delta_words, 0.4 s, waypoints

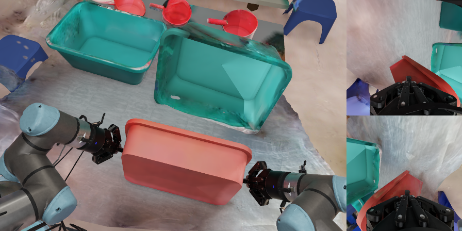R 295 772 270, -40 84 37, 5 42 -91, 0. L -101 769 360, 53 83 17, 44 -44 78, 0. Camera 956, 7 84 54, 100 -9 0

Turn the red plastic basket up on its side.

R left 4 near 11 tipnear 2 tipleft 1 close 1 L left 2 up 1 near 12 tipnear 2
